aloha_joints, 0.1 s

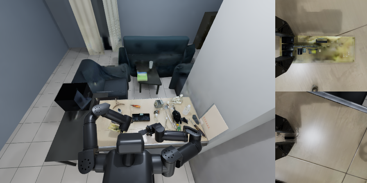R joints -66 -60 94 -144 11 60 56, 323 -139 21, 17 16 -97, 91 36 22, 19. L joints -111 14 -124 -118 -109 -70 16, 343 123 23, 6 21 -98, 96 -29 -1, 43. Camera -90 -58 1208, 64 2 -77, 2 -100 -1
[-1.929, 0.238, -2.172, -2.060, -1.903, -1.214, 0.274, 0.41, -1.152, -1.056, 1.646, -2.508, 0.195, 1.041, 0.981, 0.19]

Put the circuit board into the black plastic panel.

[-1.958, 0.244, -2.165, -2.078, -1.894, -1.217, 0.288, 0.25, -1.152, -1.055, 1.646, -2.507, 0.195, 1.042, 0.982, 0.20]
